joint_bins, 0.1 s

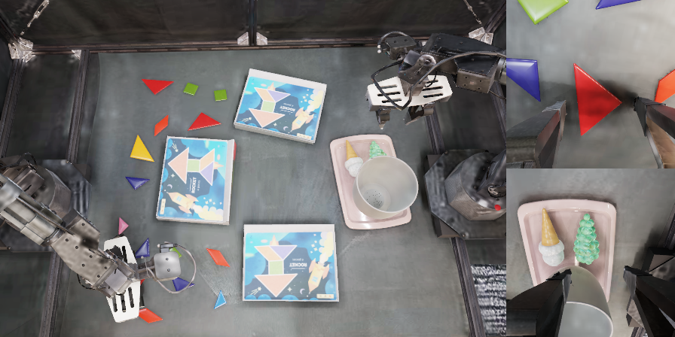R joints -34 -21 40 0 71 50, 127 -281 143, -2 -2 -100, 9 -100 2, 45. L joints -39 4 47 1 40 -54, -171 269 13, 1 1 -100, -97 -23 -1, 62. Camera -279 25 918, 37 -1 -93, -3 -100 0

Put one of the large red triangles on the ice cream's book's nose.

128 128 128 128 128 128 187 128 128 128 128 128 128 255
